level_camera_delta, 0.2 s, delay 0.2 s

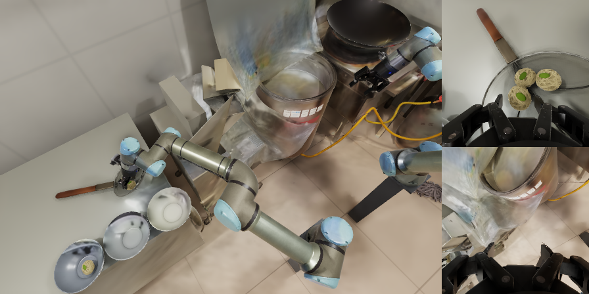R 573 837 843, -50 86 5, 85 50 -16, 88. L -558 1052 515, -39 92 -7, 36 22 90, 65. Camera 1122, -7 83 55, 100 9 0

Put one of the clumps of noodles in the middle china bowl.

R500500500500500500500 L490534498500499499499
